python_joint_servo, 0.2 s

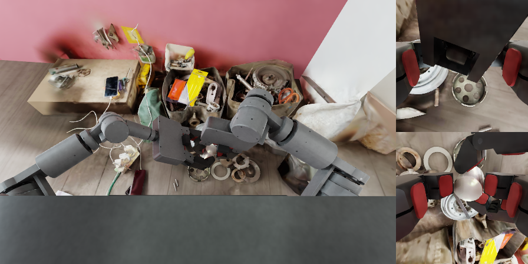R joints 135 -104 32 75 30 -97 75, 490 -66 170, 14 18 -97, 17 97 20, 36. L joints -107 -87 141 -83 -45 54 40, 497 -52 154, 7 -72 -69, -99 -11 1, 41. Torso joints 34. Base. Camera 140 -2 948, 51 0 -86, 0 -100 0
right.servo_j([2.364, -1.813, 0.552, 1.317, 0.523, -1.690, 1.307])
right.gripper.move(0.036)
left.servo_j([-1.866, -1.518, 2.459, -1.450, -0.783, 0.951, 0.697])
left.gripper.move(0.041)
torso.move(0.034)
base.move(0.000, 0.000, 0.000)

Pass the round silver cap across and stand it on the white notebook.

right.servo_j([2.363, -1.813, 0.551, 1.317, 0.523, -1.692, 1.308])
right.gripper.move(0.026)
left.servo_j([-1.868, -1.522, 2.460, -1.444, -0.784, 0.949, 0.699])
left.gripper.move(0.031)
